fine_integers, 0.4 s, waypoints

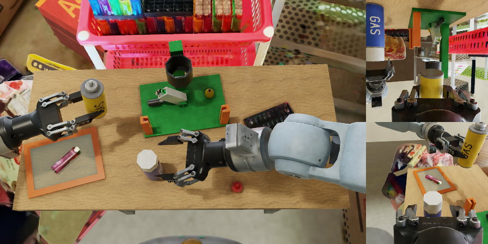R 310 51 654, 7 82 -56, 100 -10 -1, 67. L 423 179 699, 33 -94 -1, 94 33 1, 44. Camera 136 -29 1364, 34 4 -94, -1 -100 -4
30981,5070,65404,-17262,-15607,-9033,6674,42252,17946,69884,9629,13541,-9476,4383

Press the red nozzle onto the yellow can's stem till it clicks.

27405,-8930,59819,-18721,-14434,-9920,6773,42262,17952,69901,9628,13556,-9474,0
